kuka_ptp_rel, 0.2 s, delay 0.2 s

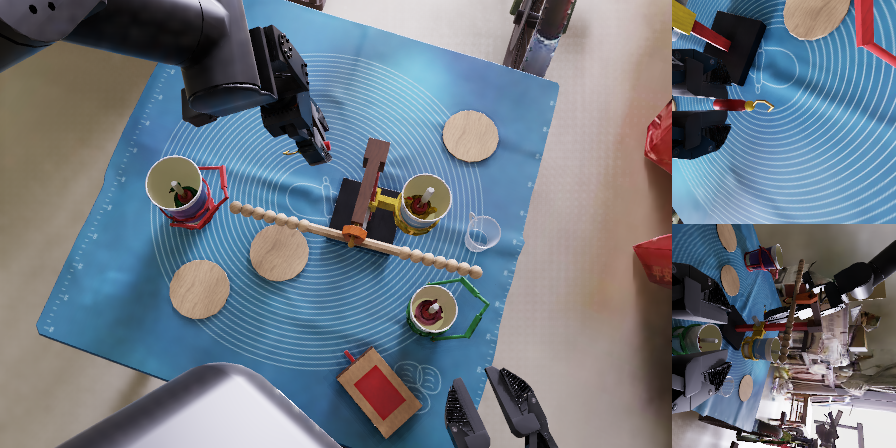R joints 15 -67 56 -108 -23 -38 -15, 254 -133 192, 69 69 -21, 71 -71 0, 31. L joints 85 154 33 -73 -88 -16 17, 494 193 76, 11 -31 -94, 85 52 -7, 13. Camera 165 10 941, 25 12 -96, 43 -90 0

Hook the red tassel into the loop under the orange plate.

R: GRIP(30.1)
L: PTP_REL {A1 -0.26, A2 -4.89, A3 2.46, A4 -3.17, A5 8.78, A6 -1.68, A7 -4.02}
L: GRIP(0.0)
